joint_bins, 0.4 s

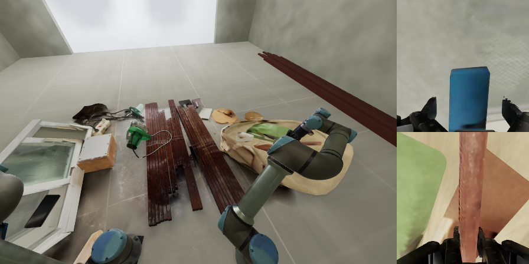R joints 46 -42 50 -83 -76 -141, 658 -685 127, -2 35 -94, -100 -9 -1, 24. L joints 160 -56 77 -96 -78 218, 39 964 103, -28 -19 -94, 52 -86 1, 88. Camera -87 -52 979, 70 2 -71, 4 -100 0

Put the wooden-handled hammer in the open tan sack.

128 133 138 113 128 128 1 128 131 132 120 128 128 255
